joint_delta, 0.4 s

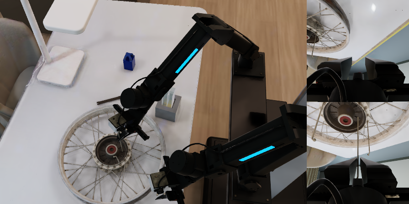R joints 42 133 94 -6 -3 -7, 432 157 221, 46 53 -72, -76 65 -1, 2. L joints 11 67 16 6 -8 -11, 274 332 239, 63 29 -72, -41 91 0, 25. Camera 246 607 1218, 8 -52 -85, -99 -15 0

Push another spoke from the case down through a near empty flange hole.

R507494477517507507498 L500500500500500500501
